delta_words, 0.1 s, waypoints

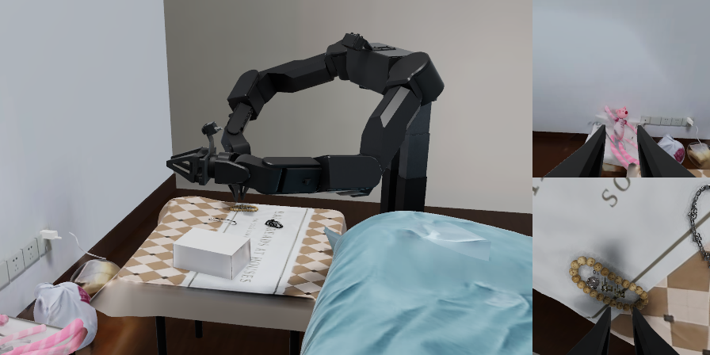R -92 786 1961, 1 100 2, -87 2 -49, 20. L -218 472 1403, -98 -5 18, 18 0 98, 30. Camera 832, 0 34 94, 100 0 0

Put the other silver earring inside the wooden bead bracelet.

R left 36 up 71 away 19 tipnear 1 cw 1 tipleft 1 open 1 L right 0 tipaway 0 open 1
